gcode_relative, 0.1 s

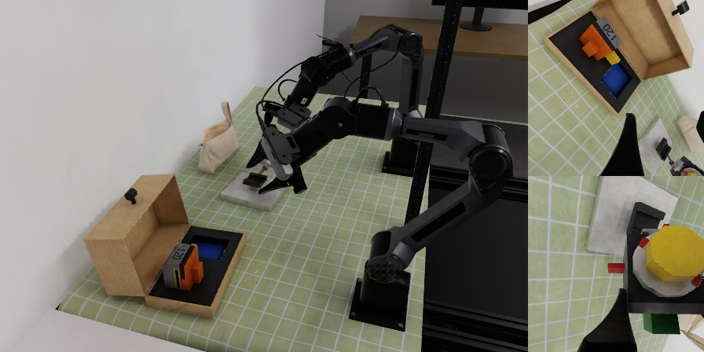R 339 -69 157, 42 3 -91, 89 16 42, 68. L 264 303 259, 73 6 -68, 61 -52 60, 53. Camera 0 1059 745, 27 -81 -52, -95 -32 0

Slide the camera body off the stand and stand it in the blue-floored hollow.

T1 G91 G1 X-4.2 Y-0.4 Z-0.2 A2.2 B1.4 C-3.3 S27.0
T2 G91 G1 X0.0 Y0.0 Z0.0 A0.0 B0.0 C0.0 S53.9
